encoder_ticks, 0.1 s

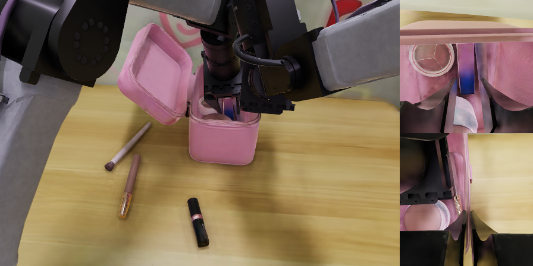R joints 31 92 50 2 26 20, 385 -78 106, 82 -3 -57, -4 -100 0, 5. L joints -30 131 103 -36 -6 -31, 452 -29 38, 44 -13 -89, 0 -99 15, 29. Camera -92 -4 458, 74 4 -67, 7 -100 1
2398,3091,2619,2070,2348,2275,5,1710,3540,3225,1643,1981,1701,29

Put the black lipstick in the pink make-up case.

2398,3091,2619,2070,2348,2275,0,1725,3491,3257,1595,2019,1693,28
